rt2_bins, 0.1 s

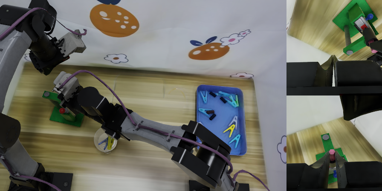R 269 236 178, 43 88 -18, 90 -44 0, 11. L 340 288 202, 7 0 -100, -82 -57 -5, 0. Camera 8 -34 862, 37 1 -93, 5 -100 1

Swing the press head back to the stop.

0 128 128 128 128 128 128 255 128 128 128 128 128 128 255
